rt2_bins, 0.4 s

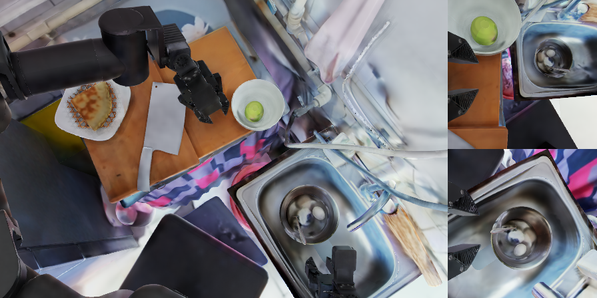R 257 -252 -50, 30 17 -94, 50 -87 1, 39. L 434 184 108, -6 -40 -92, -87 48 -15, 35. Camera 215 28 966, 17 10 -98, 52 -86 0

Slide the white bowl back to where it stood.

0 128 128 128 128 128 128 156 138 120 126 130 124 133 170
